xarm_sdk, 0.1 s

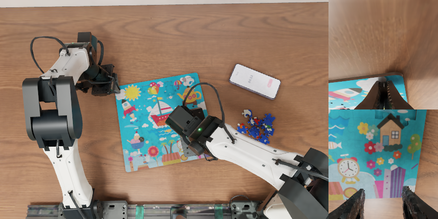R 206 -63 61, 17 -6 -98, 19 -98 10, 41. L 401 208 20, -2 -36 -93, 100 -7 0, 0. Camera 27 30 890, 33 1 -95, 0 -100 -2
right.set_servo_cartesian([205.6, -63.5, 61.2, 174.4, -9.0, 12.1])
right.set_gripper_position(370)
left.set_servo_cartesian([401.1, 207.7, 19.8, 179.9, 21.4, 86.0])
left.set_gripper_position(0)

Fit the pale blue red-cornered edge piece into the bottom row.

right.set_servo_cartesian([209.8, -94.2, 72.1, 176.0, -11.7, -3.1])
right.set_gripper_position(378)
left.set_servo_cartesian([392.4, 208.9, 8.9, 181.9, 20.5, 86.2])
